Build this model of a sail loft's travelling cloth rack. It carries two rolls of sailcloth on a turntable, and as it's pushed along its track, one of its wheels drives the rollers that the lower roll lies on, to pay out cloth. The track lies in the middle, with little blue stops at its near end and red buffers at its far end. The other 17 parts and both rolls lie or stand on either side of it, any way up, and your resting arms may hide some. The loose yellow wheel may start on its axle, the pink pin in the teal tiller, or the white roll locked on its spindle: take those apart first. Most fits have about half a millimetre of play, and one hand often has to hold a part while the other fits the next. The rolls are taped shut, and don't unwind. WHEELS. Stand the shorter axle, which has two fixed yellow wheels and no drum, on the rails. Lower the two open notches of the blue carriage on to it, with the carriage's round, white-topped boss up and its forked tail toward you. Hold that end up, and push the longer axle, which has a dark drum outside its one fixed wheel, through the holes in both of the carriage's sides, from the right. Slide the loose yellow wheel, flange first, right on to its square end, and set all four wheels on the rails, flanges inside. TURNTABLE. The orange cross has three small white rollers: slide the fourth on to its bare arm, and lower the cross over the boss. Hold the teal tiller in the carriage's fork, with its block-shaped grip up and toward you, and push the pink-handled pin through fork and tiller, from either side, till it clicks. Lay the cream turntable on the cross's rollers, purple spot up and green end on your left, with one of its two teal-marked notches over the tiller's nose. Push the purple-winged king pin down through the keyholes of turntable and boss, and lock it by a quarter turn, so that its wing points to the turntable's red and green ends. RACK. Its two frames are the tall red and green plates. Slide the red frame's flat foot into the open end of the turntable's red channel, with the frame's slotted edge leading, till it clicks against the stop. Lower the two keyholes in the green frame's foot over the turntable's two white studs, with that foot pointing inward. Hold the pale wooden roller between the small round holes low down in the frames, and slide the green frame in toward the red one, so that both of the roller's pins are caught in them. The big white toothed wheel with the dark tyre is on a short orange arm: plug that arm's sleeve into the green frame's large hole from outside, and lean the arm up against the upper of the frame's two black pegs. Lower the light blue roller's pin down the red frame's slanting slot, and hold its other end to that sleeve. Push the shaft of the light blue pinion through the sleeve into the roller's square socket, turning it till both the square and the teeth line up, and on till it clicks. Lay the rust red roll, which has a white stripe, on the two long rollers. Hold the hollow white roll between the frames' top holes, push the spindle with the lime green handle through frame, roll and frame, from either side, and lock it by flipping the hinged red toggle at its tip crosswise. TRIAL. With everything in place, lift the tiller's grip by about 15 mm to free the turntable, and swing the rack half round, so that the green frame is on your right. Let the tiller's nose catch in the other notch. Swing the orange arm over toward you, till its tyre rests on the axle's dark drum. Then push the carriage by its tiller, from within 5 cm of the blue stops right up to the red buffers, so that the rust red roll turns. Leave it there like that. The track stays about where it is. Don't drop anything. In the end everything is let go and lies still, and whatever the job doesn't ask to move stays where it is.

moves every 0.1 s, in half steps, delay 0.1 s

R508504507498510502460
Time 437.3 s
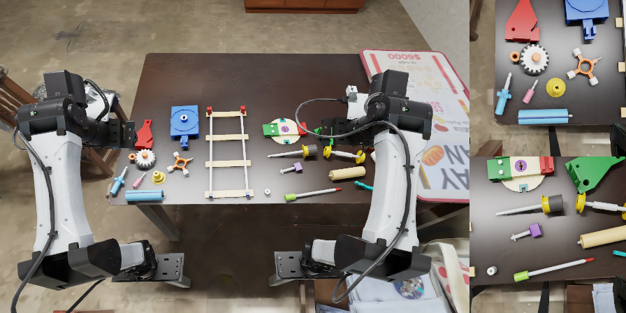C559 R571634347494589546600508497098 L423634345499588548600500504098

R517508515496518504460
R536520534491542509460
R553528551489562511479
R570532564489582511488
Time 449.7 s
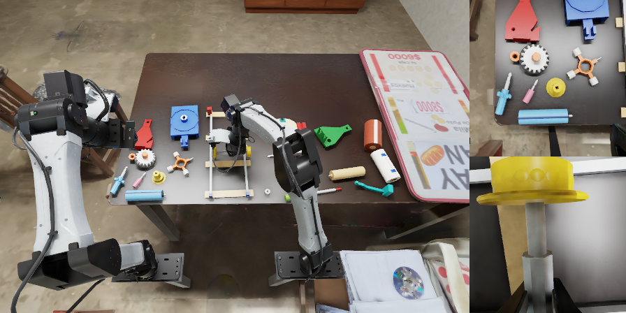C559 R497698372480598496502505600016 L423634345499588548600500504098

R474502506499494512490
R476502502499496510490
R478500501499496510490
R480500503499498508490
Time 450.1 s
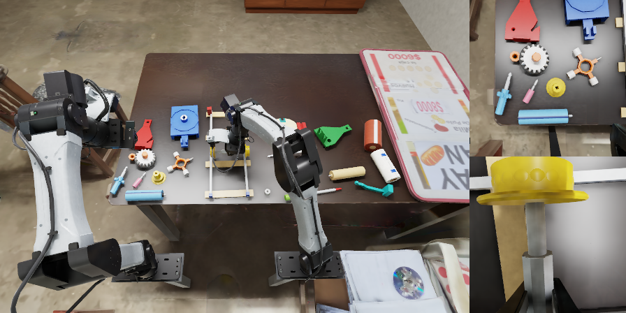C559 R496698372478597496501505600016 L423634345499588548600500504098

R484500503498498506490
R490498505
R492492506
R493486508
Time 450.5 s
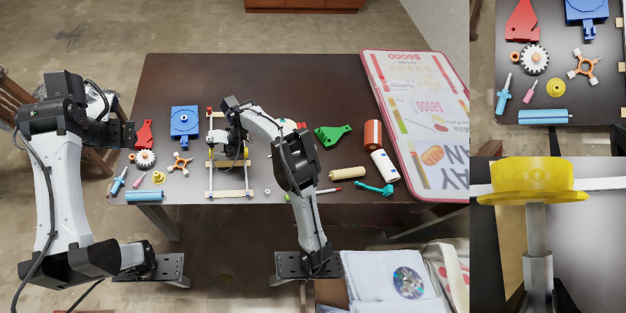C559 R495700371476597493500507600016 L423634345499588548600500504098

R496488506
R498492502
hold
hold
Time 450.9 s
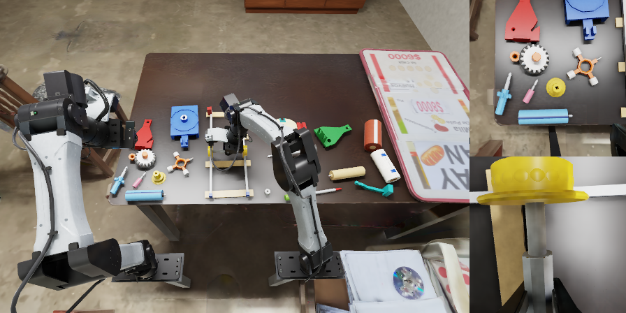C559 R494698372475597495500505600016 L423634345499588548600500504098

R502504500500500504490
R502508500499500508490
R502512496499498510490
R503518492497498510490
R509518489496500506490
R512512495
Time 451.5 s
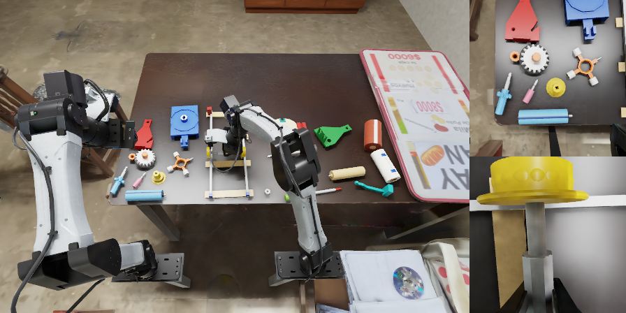C559 R493700372471595493497506600016 L423634345499588548600500504098

R514508499
R518504499
R516508495498502498490
R511510491498500494490
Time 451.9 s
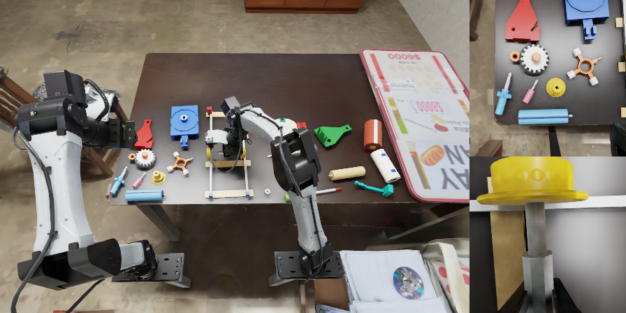C559 R493701372470595494497506600016 L423634345499588548600500504098

R509510491499500490490
R510512493499500488490
R512512497499502488490
R512512497499502490490
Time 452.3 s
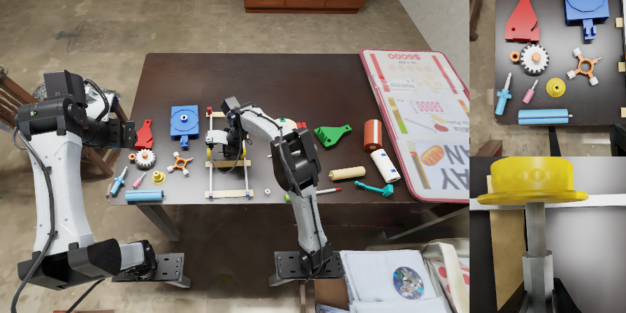C559 R493701372471595494497505600016 L423634345499588548600500504098

R512510499499502490490
R514512499499502490490
R514510499499502490490
R514510499497502492490
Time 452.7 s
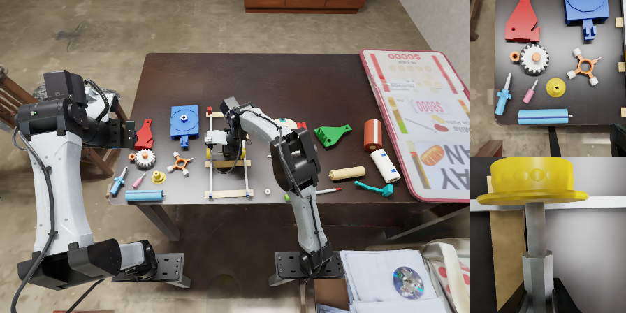C559 R493702372472596495497505600016 L423634345499588548600500504098

R512510497497502492490
R510508495498502494490
R510508495498502494490
R510508493498502494490
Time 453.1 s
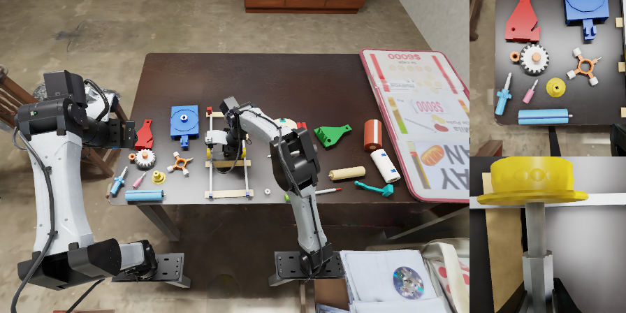C559 R493702373472596495497504600016 L423634345499588548600500504098

R510508493498502494490
R510508493
R508508494
R508508494
R508508494
R508508494
R508508494
R508508495
R508508494
R508506495
R508506495
R506498498498500498490
R504490500
R508488499
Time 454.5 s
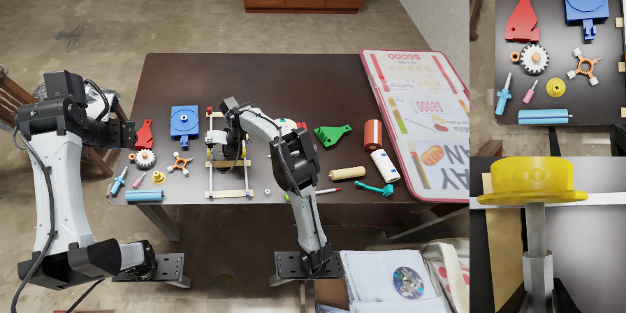C559 R493702372473596495498505600016 L423634345499588548600500504098

R510486497496502496490
R504488500
R494484504498502506490
R492484505499502508490
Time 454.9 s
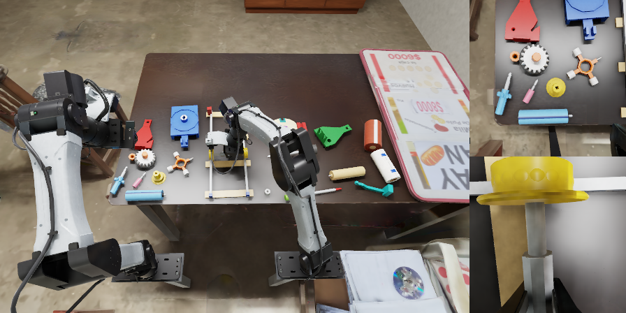C559 R495702371479598494498506600016 L423634345499588548600500504098

R490484507499502510490
R490484507499502510490
R490484507499502510490
R490484507501500510490
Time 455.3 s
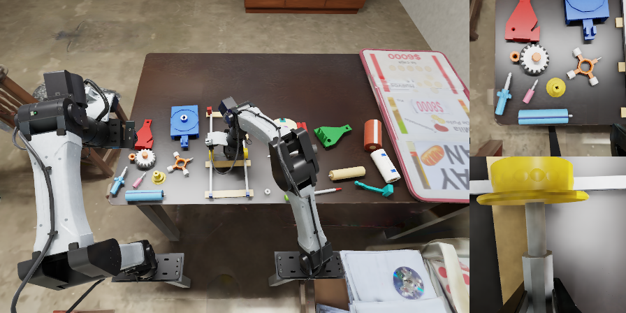C559 R496702371480598493498507600016 L423634345499588548600500504098

R487484511503500512490
R487484511503500512490
R487486511503500512490
R486488507503500510490
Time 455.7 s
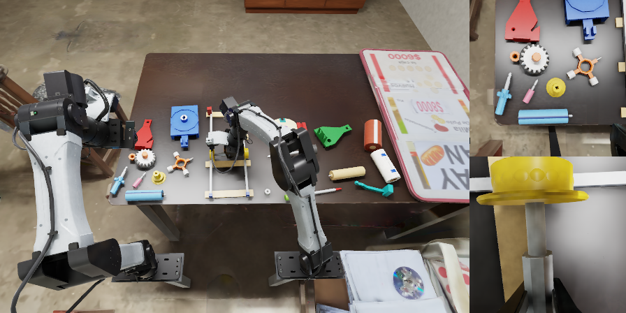C559 R496701371478597492499508600016 L423634345499588548600500504098

R488492505504498506490
R490494507504498504490
R492494506
R492494506
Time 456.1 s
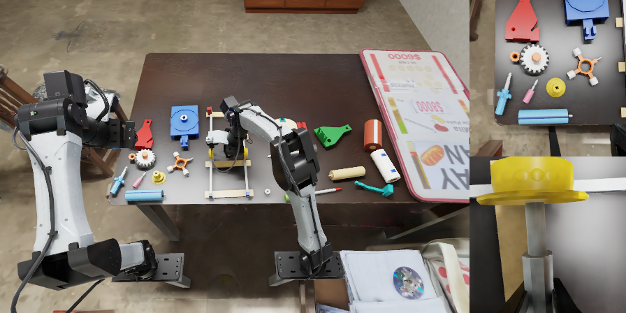C559 R495701371476597492499508600016 L423634345499588548600500504098

R494494506
R496496504
R498496504
R498496502
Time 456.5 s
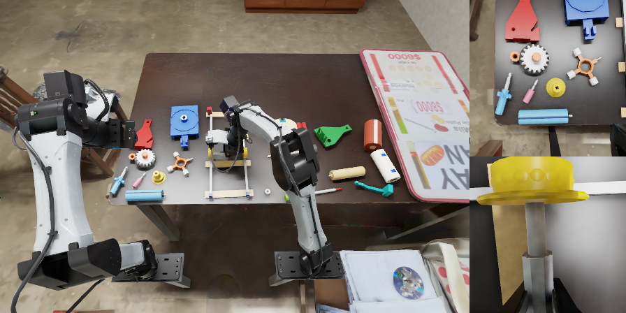C559 R495701372476597493499507600016 L423634345499588548600500504098

R500496500
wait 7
R500498500500500506490
R500500500501500512490
R500504498499500512490
R502506494499500510490
R506502496499500508490
R510500495
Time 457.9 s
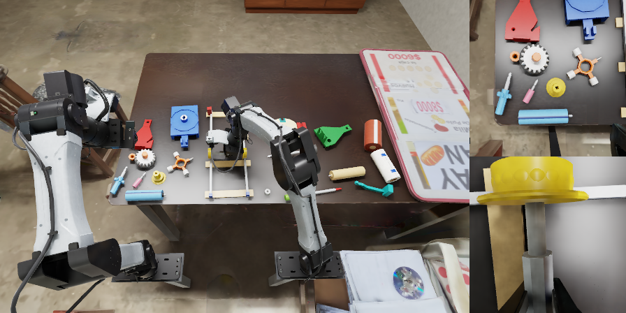C559 R494702372472596493499507600016 L423634345499588548600500504098

R505500492500498502490
R501502490500498496490
R501506488499498492490
R501508490499498490490
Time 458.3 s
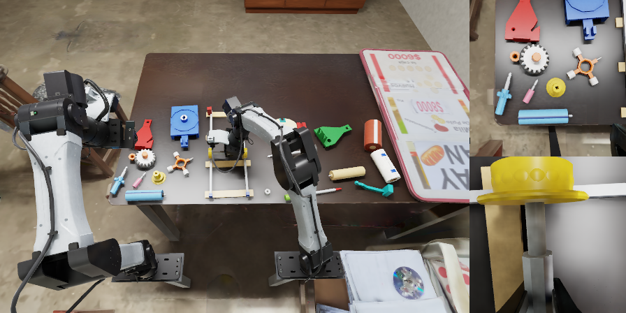C559 R494702372471596493499507600016 L423634345499588548600500504098

R504508494499498490490
R504508494499500492490
R504506496499500492490
R504506496500500494490
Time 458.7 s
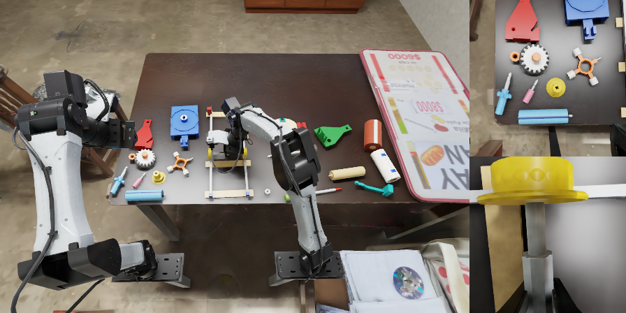C559 R494702372472596494498506600016 L423634345499588548600500504098

R504506496500500494490
R504506496500500494490
R504506496
R504506496
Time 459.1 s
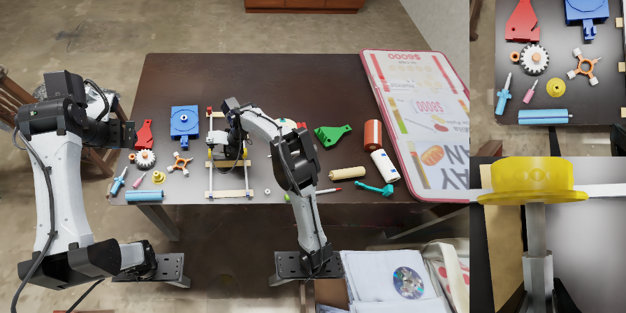C559 R494702372474596494498505600016 L423634345499588548600500504098

R504504496
R504504496
R504504496
R502504496
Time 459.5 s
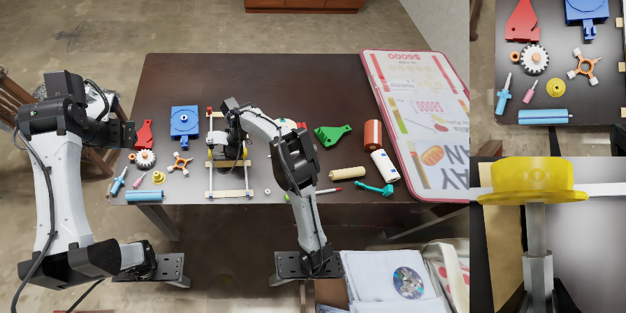C559 R494703372475597495498505600016 L423634345499588548600500504098

R502504496
R502504496
R502504496
R502504498
R500504498
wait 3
R500502498498500500540 L501506516502504500460
R500502498498500500540 L504512532504506498460
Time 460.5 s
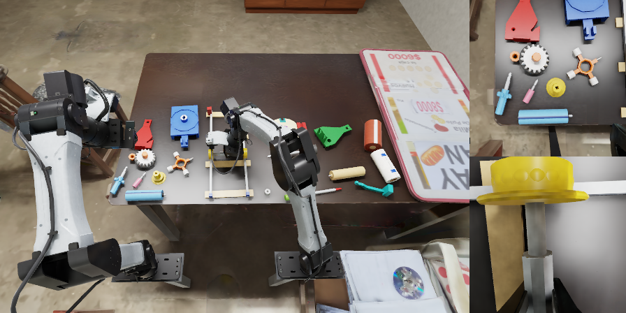C559 R495703372475597494498506600024 L423634345499588548600500504079

R500502498498500500537 L507528576510514495471
R500502500500500500508 L511544612516520493491
L519558641521528489500
L526560655527534488500
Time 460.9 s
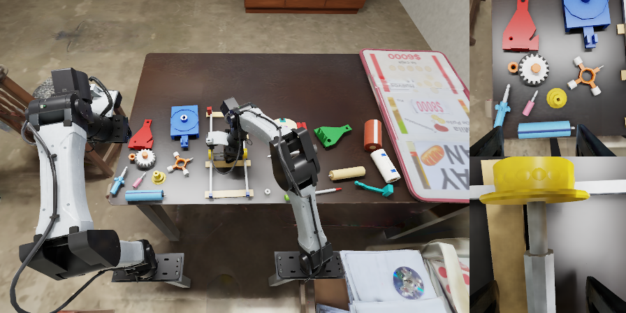C559 R495703372475597494498506600061 L423642357503587548600498499050

R504486502 L532560658535536488500
R508472505 L536558658539538487500
R514456505 L542564652541542487500
R518444505 L546568649543544487500
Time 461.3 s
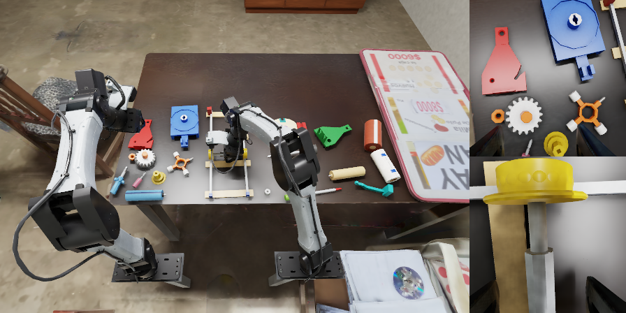C559 R494700372475597494498506600061 L425655378515582556598493484050

R534438498494508502500 L553578639545546487500
R548430497490518505500 L558582631549548489500
R570424500483536511500 L564588616551550489500
R582416499477550516500 L569588606555552488500
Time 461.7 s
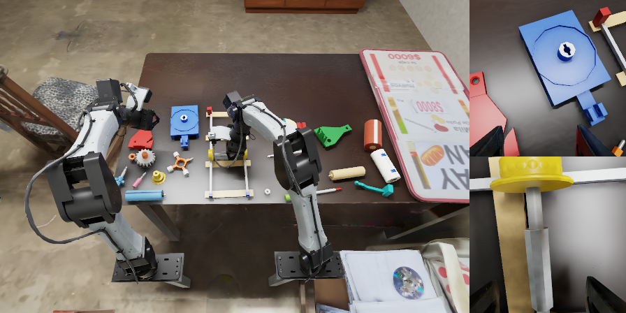C559 R500696373476596490506512599061 L431674395530572562593491465050

R591422506473566520500 L572584586555552488500
R595432510473578522500 L572580567556550490500
R595448510469584522500 L563548546550542493500
R597458506467588522500 L552522533544534493500
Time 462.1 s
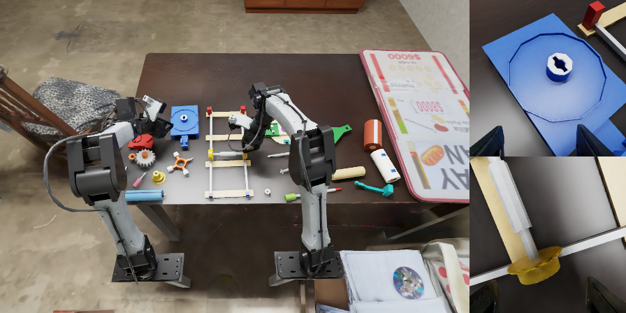C559 R517689377465593489540525588061 L439693404546560566584493447050

R596468496463588524500 L538492524534526496500
R596472490461590525500 L527480516526518496500
R591470488464590526500 L525486508516514497500
R589466488464590528500 L522494503510512495500
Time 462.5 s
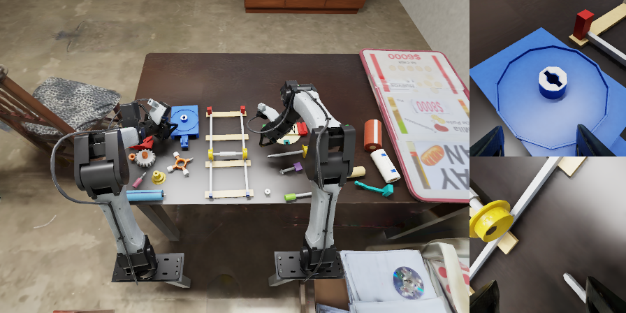C559 R535689379453588492572543555061 L441692407550552569581500441050

R587464484466588528500 L522500499506512496500
R587462484466588530500 L520502497506510496500
R587464480464588532500 L518504497504508496500
R585462479466586534500 L512506497502506498500
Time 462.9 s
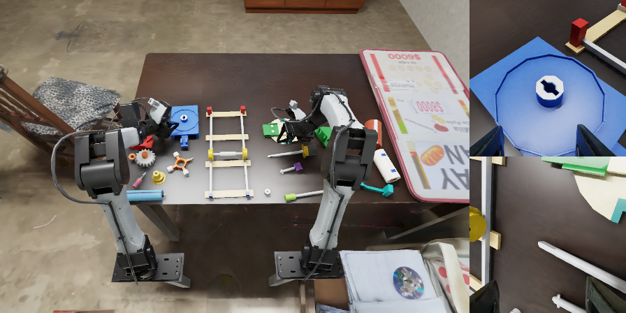C559 R552687379442582502581558509061 L443691407553549569579501438050

R583464475466586534500 L506506498
R578462471466584536500 L502504498
R576460471466582538500
R576460471469582540500
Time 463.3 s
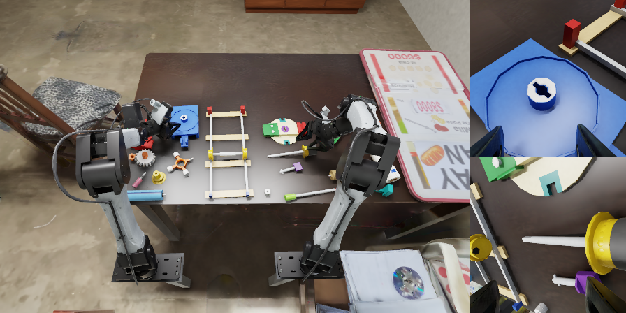C559 R568686376435574515566566464061 L444692407555548568578501437050

R574476471470582540500
R570490473472580540500
R557518490480570533500
R551538509490562527500
